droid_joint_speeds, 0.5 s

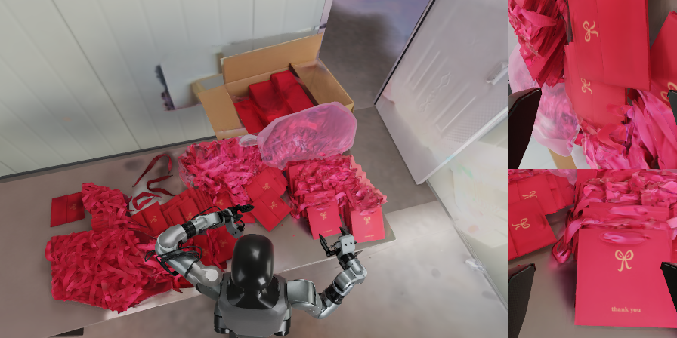R joints -8 -22 -58 -34 6 53 81, 239 -277 145, 87 39 -30, 40 -92 -4, 82. L joints -90 80 -96 -17 16 -10 -6, 311 59 95, 48 -69 -55, -17 54 -82, 82. Camera -105 12 1186, 50 3 -87, 9 -100 2

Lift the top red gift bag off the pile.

[0.00, 0.00, 0.00, 0.00, 0.00, 0.00, 0.00, 0.00, 0.04, -0.17, -0.03, 0.37, 0.21, -0.29, 0.28, 0.00]
